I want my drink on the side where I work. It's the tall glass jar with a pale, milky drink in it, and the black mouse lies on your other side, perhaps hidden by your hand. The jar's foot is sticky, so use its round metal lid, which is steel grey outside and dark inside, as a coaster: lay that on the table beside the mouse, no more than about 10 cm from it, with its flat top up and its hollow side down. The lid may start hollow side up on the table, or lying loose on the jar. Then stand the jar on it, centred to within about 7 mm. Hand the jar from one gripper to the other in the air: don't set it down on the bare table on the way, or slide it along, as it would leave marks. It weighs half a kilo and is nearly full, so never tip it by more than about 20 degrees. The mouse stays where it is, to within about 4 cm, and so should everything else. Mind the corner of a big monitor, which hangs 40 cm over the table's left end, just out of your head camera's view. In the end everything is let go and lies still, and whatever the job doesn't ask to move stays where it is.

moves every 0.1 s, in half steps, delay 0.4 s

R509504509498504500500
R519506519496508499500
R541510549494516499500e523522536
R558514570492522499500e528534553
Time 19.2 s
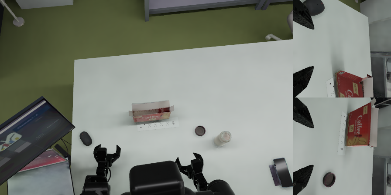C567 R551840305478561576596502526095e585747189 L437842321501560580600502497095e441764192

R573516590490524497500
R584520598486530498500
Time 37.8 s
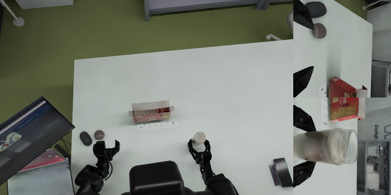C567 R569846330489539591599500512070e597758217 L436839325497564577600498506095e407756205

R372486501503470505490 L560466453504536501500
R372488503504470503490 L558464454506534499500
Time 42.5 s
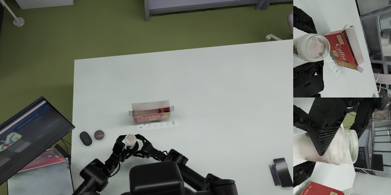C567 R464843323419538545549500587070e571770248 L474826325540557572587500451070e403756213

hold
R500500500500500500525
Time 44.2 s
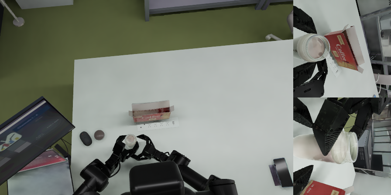C567 R468843321419538545548500587095e576770246 L474826325539557572588501452070e403756213

R540500478 L401506525500460500490
R526500486 L397508525498460500490
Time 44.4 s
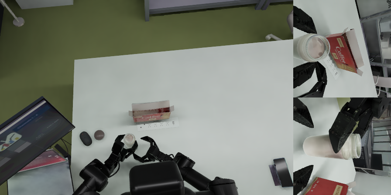C567 R475843318419537545549500587095e581769243 L471826326536557574590500456070e403756212

R511498496 L395508526498460500490
R506500501 L395506526500460500490
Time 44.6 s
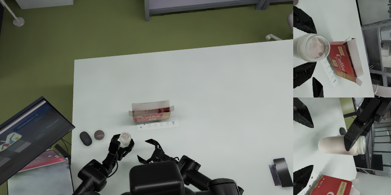C567 R481843313419538545548500588095e587767241 L463826328528557577594500466070e404756210

R501498504 L397506527500458500490e539524494
L397506527500458500490e544528503
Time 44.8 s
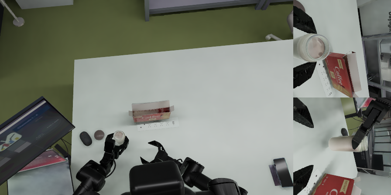C567 R485843311419538545548500588095e590766239 L453826331516557580598500480070e406756208

L401508525498460500490
L403508526498462500490
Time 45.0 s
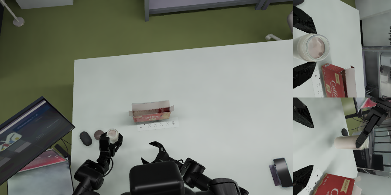C567 R486843311419538545548500588095e591766239 L442827334504557582600500494070e408758208

L426510521500472500490
L445514516500480500490
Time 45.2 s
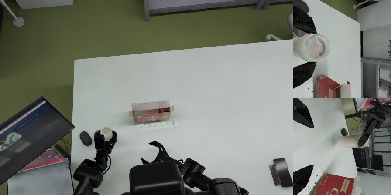C567 R486843311419538545548500588095e591766239 L432827337492557582600500510070e412760207

L471520508500488500490
L487522504
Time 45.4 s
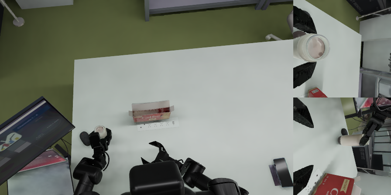C567 R486843311419538545548500587095e591766239 L422828340481558579597500524070e415762209

L498524500
L500522498
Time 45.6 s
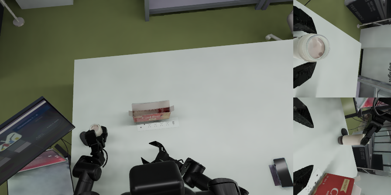C567 R486843311419538545548500587095e591766239 L415829342474558577595500532070e418764211

L500516498
L500512500
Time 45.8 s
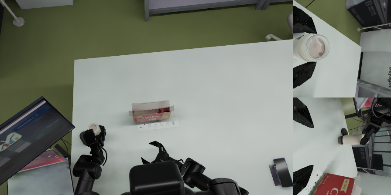C567 R486843311419538545549500587095e591766239 L412830342471557577593500536070e419765212

L500506500
hold
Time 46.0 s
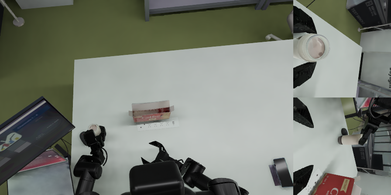C567 R486843311419538545549500587095e591766239 L412833342471557576593500536070e420766213

L500504498
L500504498
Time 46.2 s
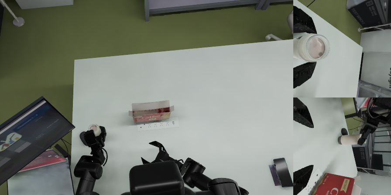C567 R486843311419538545549500587095e591766239 L412834342471557576593500536070e420766213

L500504498
L500504498
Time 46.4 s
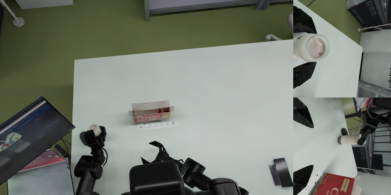C567 R486843311419538545549500587095e591766239 L412834343471557577593500536070e420766213

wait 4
L500502498500500500526
L500502498500500500526
L500502498498500500523
L500502498498500500512
hold
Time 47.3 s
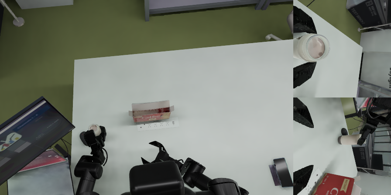C567 R486843311419538545549500587095e591766239 L412834343471557577593500536071e420766213

hold
hold
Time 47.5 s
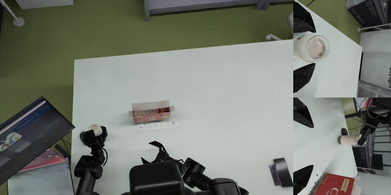C567 R486843311419538545549500587095e591766239 L412834343471557577593500536087e420766213

hold
L503498490
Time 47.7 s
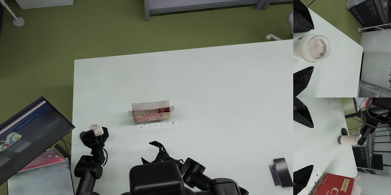C567 R486843311419538545549500587095e591766239 L412835342471558576593500536095e420766213

L507496481
L515492458
L521486443
L526486433
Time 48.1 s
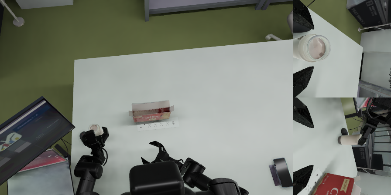C567 R486843311419538545549500587095e591766239 L412834342471557576593500536095e420766213

L527486431
L518490448
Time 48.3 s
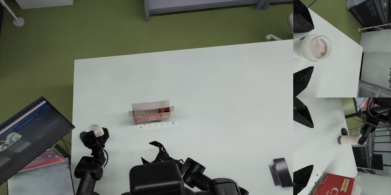C567 R486843311419538545549500587095e591766239 L413833340470557576593500536095e420765210

L511496465
L502498484
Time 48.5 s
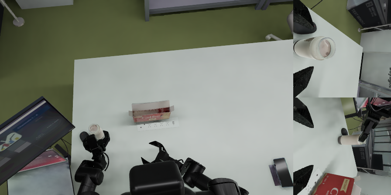C567 R486843311419538545549500587095e591766239 L416831334470557576593500536095e420763205

L501500494
hold
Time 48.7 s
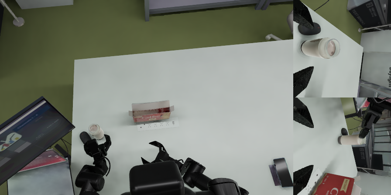C567 R486843311419538545549500587095e591766239 L418830328471557576593500536095e420761200

hold
hold
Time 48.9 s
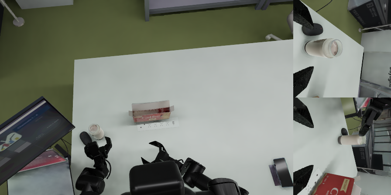C567 R486843311419538545549500587095e591766239 L419829325471558576593500536095e420760198

hold
hold
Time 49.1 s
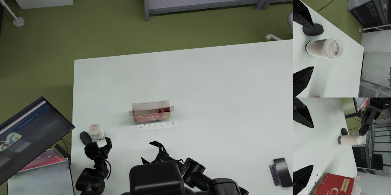C567 R486843311419538545549500587095e591766239 L419829325471558576593500536095e420760197

hold
hold
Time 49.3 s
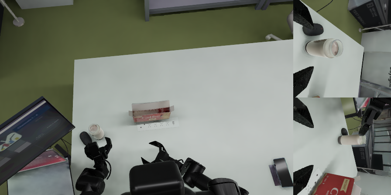C567 R486843311419538545549500587095e591766239 L419829325471558576593500536095e420760197

hold
hold
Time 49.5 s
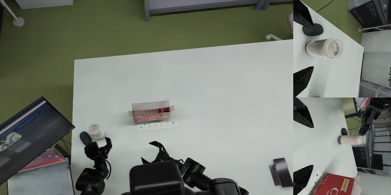C567 R486843311419538545549500587095e591766239 L419829325471558576593500536095e420760197

hold
hold
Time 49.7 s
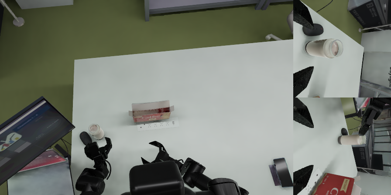C567 R486843311419538545549500587095e591766239 L419829325471558576593500536095e420760197

hold
hold
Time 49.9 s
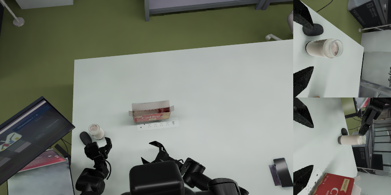C567 R486843311419538545549500587095e591766239 L419829325471558576593500536095e420760197

hold
hold
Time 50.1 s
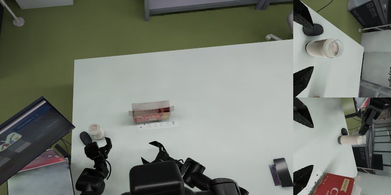C567 R486843311419538545549500587095e591766239 L419829325471558576593500536095e420760197

done
